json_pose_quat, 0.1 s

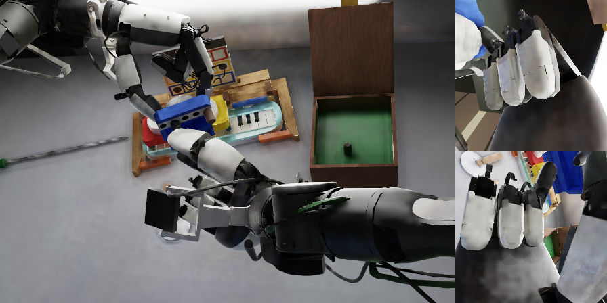R 374 39 212, 83 48 26, -20 -18 96, 34, tips 39 104 70, 42 43 76, 22 76 5, 36 77 -8, 48 76 -26. L 447 62 209, -86 -47 -19, 49 -87 -7, 42, tips 37 -100 66, 37 -31 69, 23 -70 6, 37 -68 -8, 51 -65 -21. Camera 6 -211 719, 56 29 -77, 20 -96 -22
{"right": {"position": [0.374, 0.039, 0.212], "rotation": [0.378, 0.317, 0.517, 0.700], "gripper": 0.034, "thumb": [0.039, 0.104, 0.070], "index": [0.042, 0.043, 0.076], "middle": [0.022, 0.076, 0.005], "ring": [0.036, 0.077, -0.008], "little": [0.048, 0.076, -0.026]}, "left": {"position": [0.447, 0.062, 0.209], "rotation": [0.135, 0.743, 0.215, -0.620], "gripper": 0.042, "thumb": [0.037, -0.100, 0.066], "index": [0.037, -0.031, 0.069], "middle": [0.023, -0.070, 0.006], "ring": [0.037, -0.068, -0.008], "little": [0.051, -0.065, -0.021]}}

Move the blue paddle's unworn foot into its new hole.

{"right": {"position": [0.386, 0.045, 0.214], "rotation": [0.378, 0.322, 0.514, 0.699], "gripper": 0.030}, "left": {"position": [0.447, 0.063, 0.208], "rotation": [0.134, 0.743, 0.215, -0.620], "gripper": 0.000, "thumb": [0.037, -0.101, 0.066]}}
